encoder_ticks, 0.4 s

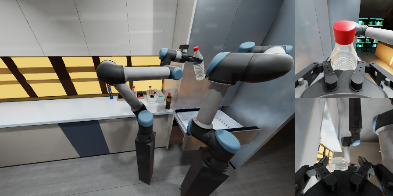R joints -207 -86 78 -27 -58 18, 391 -150 451, -38 79 -48, -89 -45 -4, 85. L joints -229 -117 120 -173 -104 2, 352 -38 597, 45 -88 -16, -89 -46 0, 57. Camera -460 52 666, 81 32 -49, 37 -93 0
-307,1071,2937,1744,1392,2247,85,-554,712,3410,77,863,2072,57

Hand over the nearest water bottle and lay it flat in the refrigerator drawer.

-311,1095,2906,1793,1419,2245,85,-554,712,3410,77,863,2072,17
